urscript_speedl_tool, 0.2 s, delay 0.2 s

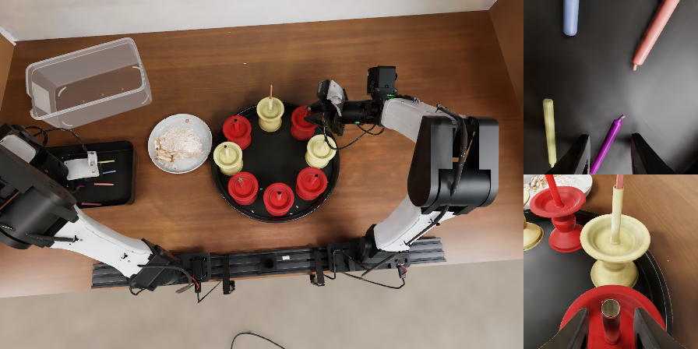R 119 703 384, -87 44 22, 26 2 97, 30. L -530 795 217, -12 99 -6, 36 -1 -93, 24. Camera 812, -1 96 29, 100 1 0

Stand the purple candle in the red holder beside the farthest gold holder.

speedl(in_tool([0.000, 0.000, 0.000, 0.00, 0.00, 0.00]), a=5) # right
rq_move(243) # right
speedl(in_tool([0.000, 0.001, 0.000, -0.01, 0.00, 0.00]), a=5) # left
rq_move(255) # left
